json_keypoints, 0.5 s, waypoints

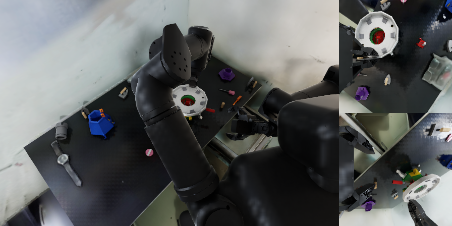R 348 -30 27, 61 33 -72, 79 -23 57, 94. L 518 90 126, 0 -2 -100, 87 -50 0, 4. Camera -29 326 767, 54 -12 -83, -21 -98 1
{"right": {"points": [274.2, -69.1, 113.2, 302.8, -16.7, -5.6, 393.0, -43.0, 59.5]}, "left": {"points": [518.4, 91.6, 245.5, 528.5, 83.7, 125.6, 507.5, 95.8, 125.5]}}

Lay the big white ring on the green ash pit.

{"right": {"points": [274.3, -69.1, 113.3, 303.0, -16.7, -5.4, 393.2, -43.0, 59.8]}, "left": {"points": [517.9, 91.9, 238.3, 526.2, 85.1, 118.3, 508.8, 95.1, 118.2]}}
